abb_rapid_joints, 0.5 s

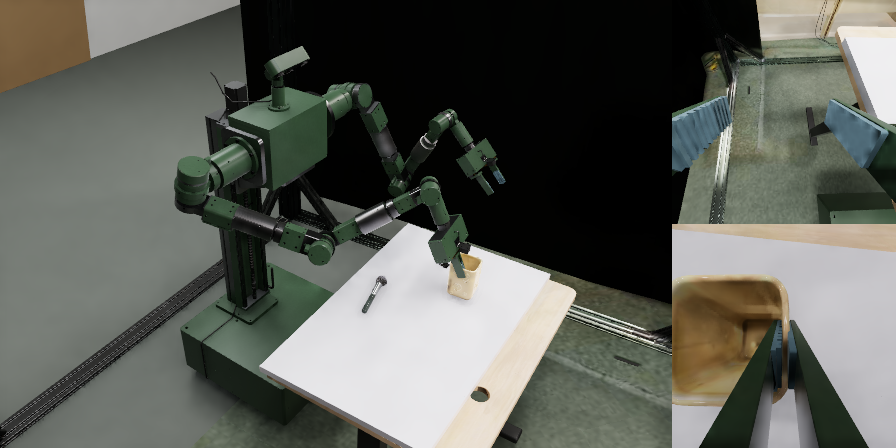R joints 163 -113 -113 -48 5 98 27, 716 34 101, 43 5 -90, 12 -99 1, 4. L joints -106 -72 85 -134 -19 105 -8, 595 515 119, 70 -1 -71, -1 -100 0, 86. Torso joints 543. Base. Head 0 49. Camera 1301 -1375 1285, -49 67 -56, 81 59 0
T_ROB_R: MoveAbsJ [163.5,-112.9,-113.3,-47.8,5.4,98.2,26.6], vmax, fine, tool0;
T_ROB_R: g_MoveTo 4.1;
T_ROB_L: MoveAbsJ [-106.1,-72.1,84.7,-134.2,-19.4,105.2,-8.5], vmax, fine, tool0;
T_ROB_L: g_MoveTo 85.9;
Set_torso [542.6];
Set_base [0.0,0.0,0.0];
Set_head [-0.1,48.7];

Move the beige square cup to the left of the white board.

T_ROB_R: MoveAbsJ [162.9,-113.2,-112.6,-47.7,4.4,97.8,26.5], vmax, fine, tool0;
T_ROB_R: g_MoveTo 0.0;
Set_head [0.0,48.5];
